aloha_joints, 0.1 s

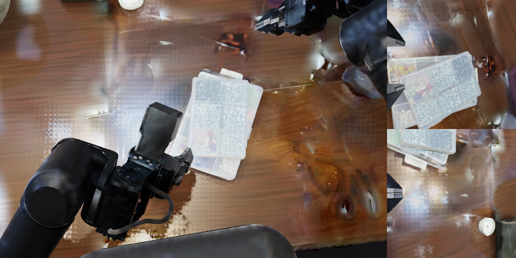R joints -31 -35 28 -91 10 34 76, 524 -202 118, 16 56 -81, 98 -22 5, 1. L joints -10 21 -33 -129 98 79 78, 312 13 116, 49 -32 -81, -55 -83 0, 49. Camera 145 -23 867, 26 -1 -97, -14 -99 -2
[-0.173, 0.374, -0.570, -2.258, 1.711, 1.370, 1.368, 0.46, -0.545, -0.619, 0.489, -1.580, 0.180, 0.597, 1.320, 0.01]

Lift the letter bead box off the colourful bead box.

[-0.173, 0.338, -0.624, -2.227, 1.740, 1.319, 1.474, 0.45, -0.562, -0.607, 0.519, -1.562, 0.189, 0.567, 1.332, 0.01]
